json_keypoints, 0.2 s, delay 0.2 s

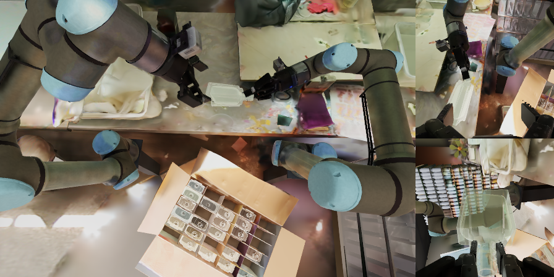R 167 -115 392, -39 89 -23, -3 -26 -96, 27. L 72 35 602, 15 -56 -82, -98 -18 -5, 88. Camera -218 11 1063, 30 2 -96, 6 -100 0
{"right": {"points": [213.8, -222.3, 419.6, 168.2, -109.0, 414.8, 166.6, -121.2, 369.7]}, "left": {"points": [54.2, 101.3, 700.1, 19.0, 24.8, 599.1, 124.6, 44.2, 604.9]}}

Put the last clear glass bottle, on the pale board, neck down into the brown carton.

{"right": {"points": [205.9, -212.6, 411.9, 151.8, -105.4, 420.9, 152.2, -105.4, 400.6]}, "left": {"points": [54.2, 101.5, 700.3, 18.9, 24.9, 599.3, 124.6, 44.3, 605.0]}}
